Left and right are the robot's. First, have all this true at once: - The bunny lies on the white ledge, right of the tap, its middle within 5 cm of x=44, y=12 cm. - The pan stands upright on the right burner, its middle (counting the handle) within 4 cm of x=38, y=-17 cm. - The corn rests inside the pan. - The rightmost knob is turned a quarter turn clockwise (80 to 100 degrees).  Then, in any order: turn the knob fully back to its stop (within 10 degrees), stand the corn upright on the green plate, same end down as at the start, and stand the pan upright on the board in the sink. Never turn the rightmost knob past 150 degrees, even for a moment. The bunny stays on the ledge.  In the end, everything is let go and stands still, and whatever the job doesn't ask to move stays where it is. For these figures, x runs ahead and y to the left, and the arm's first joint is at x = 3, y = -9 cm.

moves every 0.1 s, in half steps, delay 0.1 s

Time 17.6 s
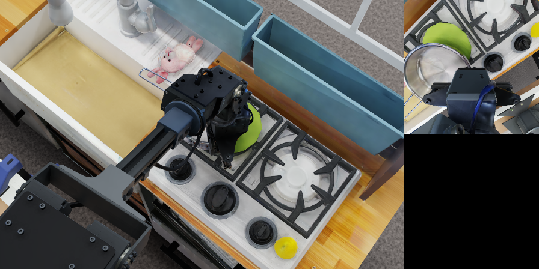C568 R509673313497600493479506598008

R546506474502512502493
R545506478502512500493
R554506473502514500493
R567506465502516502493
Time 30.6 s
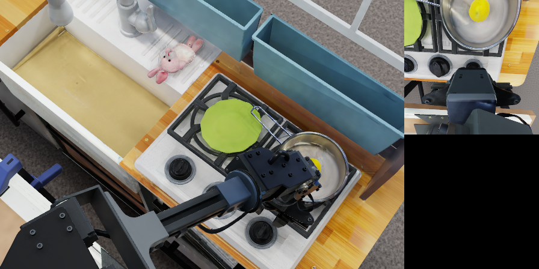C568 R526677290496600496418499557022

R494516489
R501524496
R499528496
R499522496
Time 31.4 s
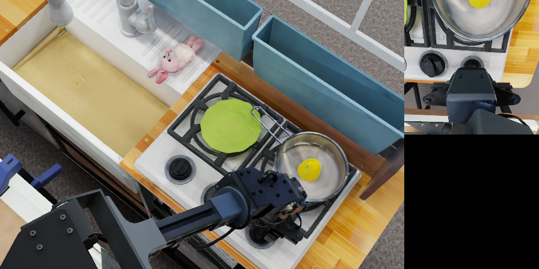C568 R525683287499600497418501557022

R502516498
R500516498
R500510498500502500478
R499506496500502502478
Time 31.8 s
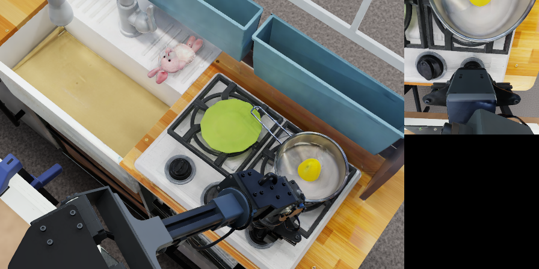C568 R525686287499600497418501557016

R502502498500502500490
R498502498500502502492
R498502498500500502492
R500502498500500502492
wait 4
R500500500500530500492
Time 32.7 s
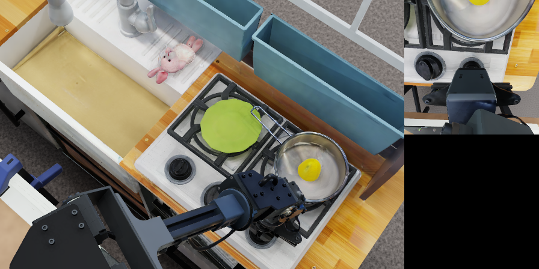C568 R525686287499600497418501557008

R500500500500556500492
R500502500500582500492
R500502500500602500492
R498500500500606500492
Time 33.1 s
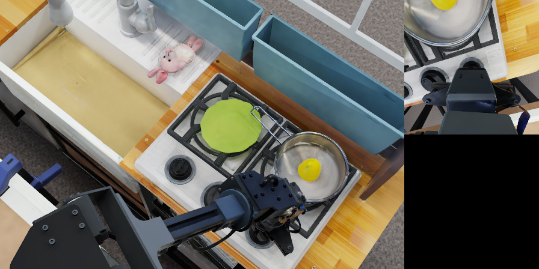C568 R525686287498600498454501589008

R498500500500604500492
R498500500500600500492
R498500500500596500492
R498502500500572500492
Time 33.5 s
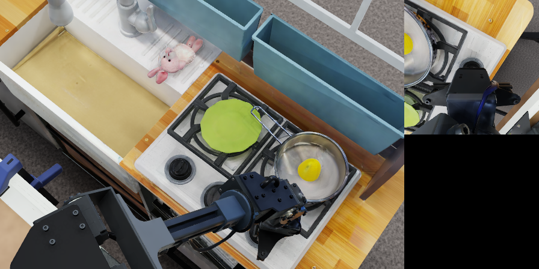C568 R524686287498600500530500595008

R498502500500552500492
R498502500500526500492
hold
hold
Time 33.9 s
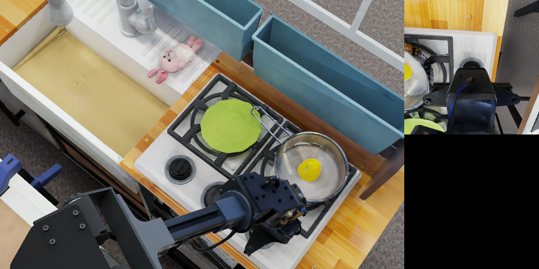C568 R524686287498600501558500582008

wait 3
R498502500500472500492
R498500500500444498492
R498500500500418498492
R498500500500400500492
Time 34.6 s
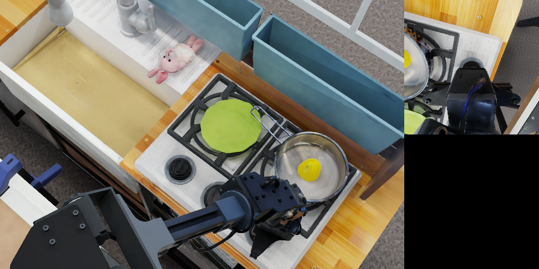C568 R524686287498600500533500595008

R498500500500394500492
R498502500500394500492
R498502500500400500492
R498500500500404500492
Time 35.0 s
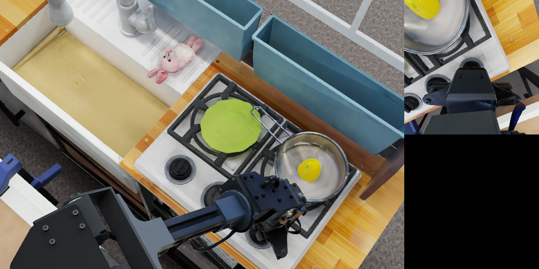C568 R525686287498600499456500590008

R500500500498426498492
R500502500498446498492
R498500500500470500492
R500500498500492500492
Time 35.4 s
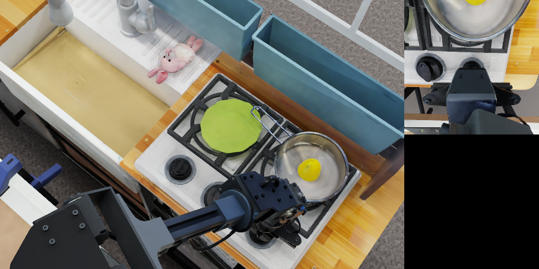C568 R525686287499600498419500559008

hold
hold
R500502500498498500514
R500502500498498500512
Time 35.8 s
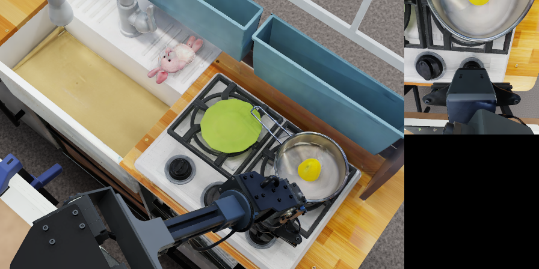C568 R525686287499600498418500557009

R500500500500500498509
hold
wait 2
R500474500500504500500
R502450502500508500500
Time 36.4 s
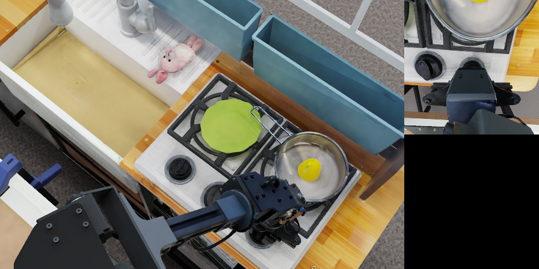C568 R524687287497600497418499557018

R513428516500516500525
R527412530501520496525
R540442544501516496514
R546474557501512496500
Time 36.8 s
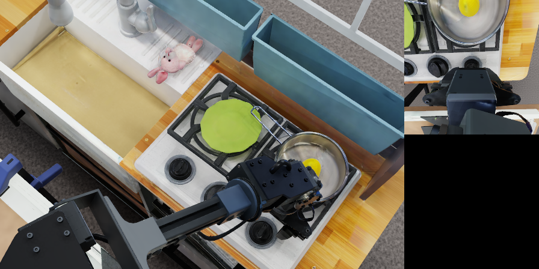C568 R528674290496600498426499567042

R539492552500510498500
R532506543498508502500
R529504540498508500500
R526504536498506500500
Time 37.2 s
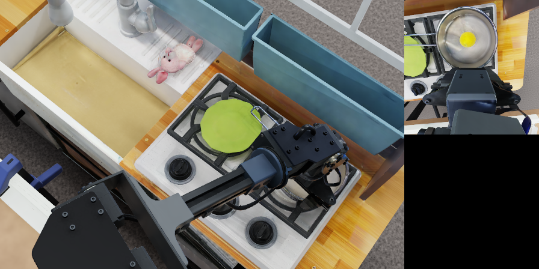C568 R536672299499600499431500573042

R521502529498504500500
R516502524
R508502513498502500500
R506502511
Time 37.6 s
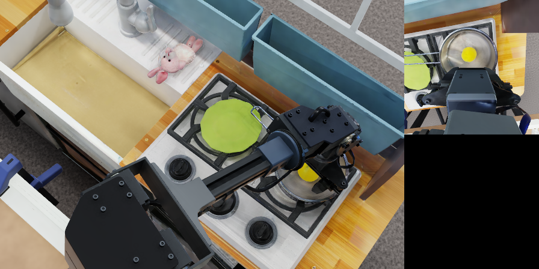C568 R540672304499600499434500575043

R506500513498502502500
R509500517498504502500
R509502515
R506502513
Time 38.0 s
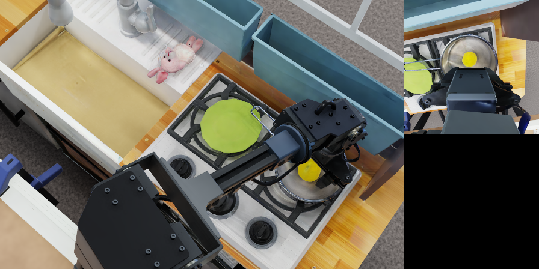C568 R542673306498600499435500576043

R506502513498502500500
R504500510
R499500504
hold
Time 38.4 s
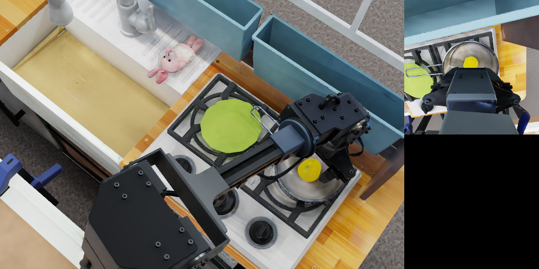C568 R543673308499600499436500577043

hold
R501518504
R501536506
R501540504
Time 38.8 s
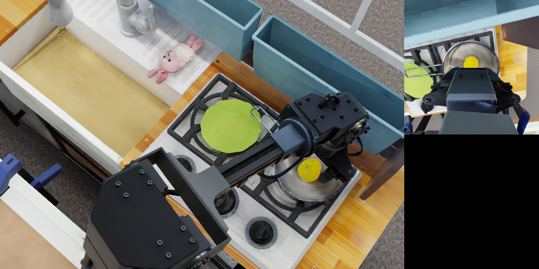C568 R543674308498600498436500577043

R498538502
R498534502
R496532503
R496520501500500500460
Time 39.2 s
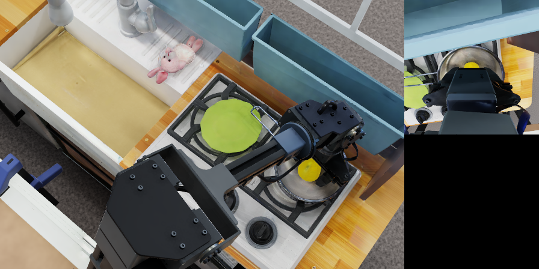C568 R543681309498600498436500577043

R498508498500500502460
R498504500500500500470
R498502500500500500470
R498502500500500500470
R498470502
R499436504
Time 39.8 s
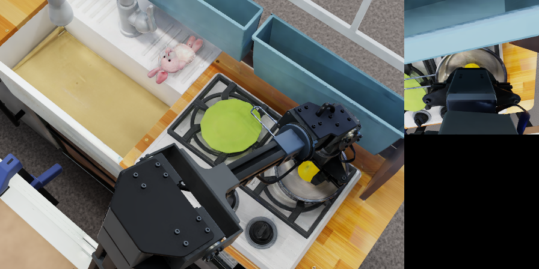C568 R543682309498600498436500577030

R499424506
R503420508
R503450504
R503476504
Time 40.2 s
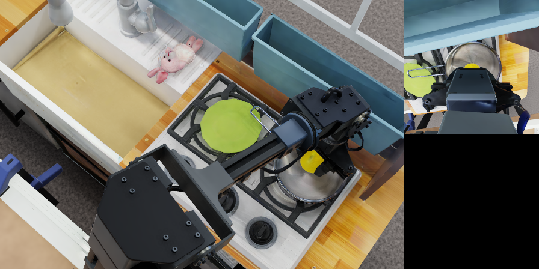C568 R543672309496600497436500577030

R500490502
R500490500
R500490500
R502490500
R500492500
R502494500
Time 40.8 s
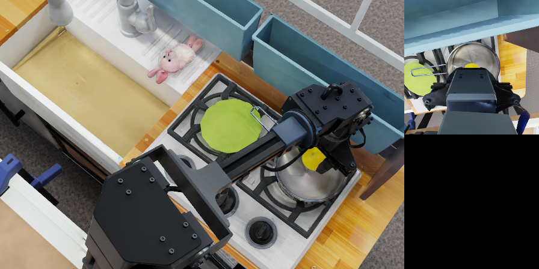C568 R543671310497600497436500577030

R500496500
hold
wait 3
R474500516500496500490
R448500531500490498490
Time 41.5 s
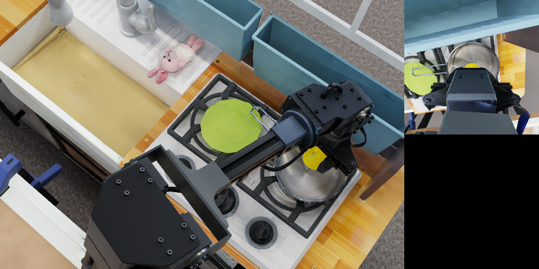C568 R542670310497600497436500577030

R454500526500490498490
R454502526498490498490
R446502529498490498490
R435502535498488498490
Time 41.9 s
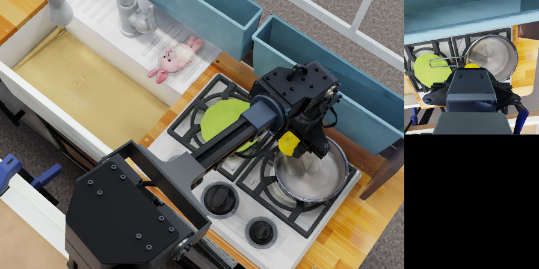C568 R533669315498600495432502573030

R452500528500490498490
R458508525500490498490
R448516529498490498490
R442518532498488498490
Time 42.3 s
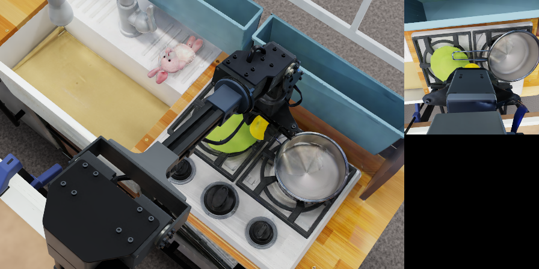C568 R523670321500600494427504568030

R461530521500490500490
R485538509
R492540501
R492534501
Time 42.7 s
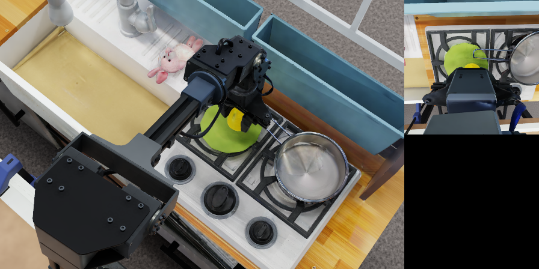C568 R516673326502600496423504564030

R494532499
R496532499
R498530498
R498528498
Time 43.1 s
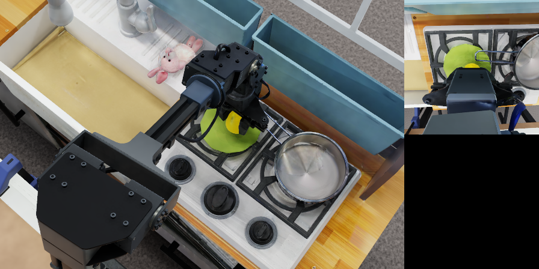C568 R516677326502600496423504564030

R498528498
R497528496
R497524496
R497520496
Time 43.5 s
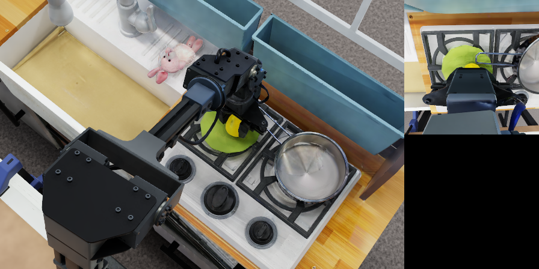C568 R516680326502600496423504564030

R498516498
R498512498
R498512498
R498512498
R498512498
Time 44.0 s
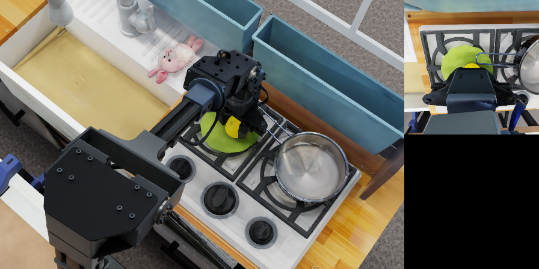C568 R516681326502600496423504564030

R500508498
R500504498
hold
hold
